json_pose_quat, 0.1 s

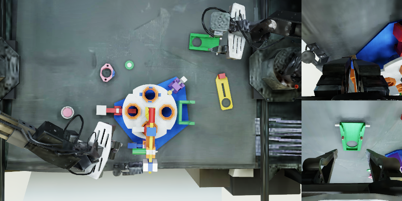R 96 -237 63, 5 47 -88, -100 8 -2, 62. L -238 57 67, -1 -41 -91, 96 -25 10, 0. Camera -122 0 852, 3 -6 -100, 0 -100 6
{"right": {"position": [0.096, -0.237, 0.063], "rotation": [0.186, -0.658, 0.712, 0.160], "gripper": 0.062}, "left": {"position": [-0.238, 0.057, 0.067], "rotation": [0.166, 0.780, 0.588, -0.132], "gripper": 0.000}}

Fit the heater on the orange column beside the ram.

{"right": {"position": [0.094, -0.247, 0.053], "rotation": [0.168, -0.653, 0.722, 0.155], "gripper": 0.063}, "left": {"position": [-0.238, 0.061, 0.063], "rotation": [0.165, 0.782, 0.587, -0.128]}}
